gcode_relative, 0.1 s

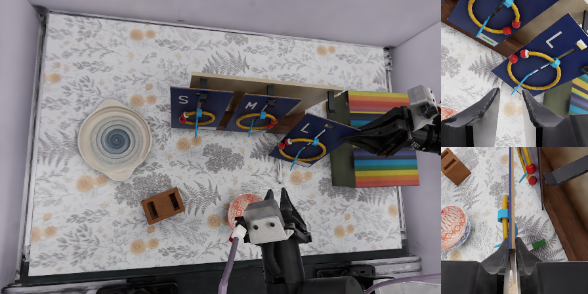R 406 -167 230, 19 94 -28, 90 -28 -33, 4. L 282 31 279, 91 -5 -42, 23 -77 59, 21. Camera 315 218 702, 12 -19 -97, -1 -98 19

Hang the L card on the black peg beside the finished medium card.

T1 G91 G1 X3.8 Y-2.0 Z0.0 A-0.4 B-1.5 C0.3 S0.0
T2 G91 G1 X0.4 Y0.2 Z-0.3 A0.0 B0.0 C0.0 S21.9
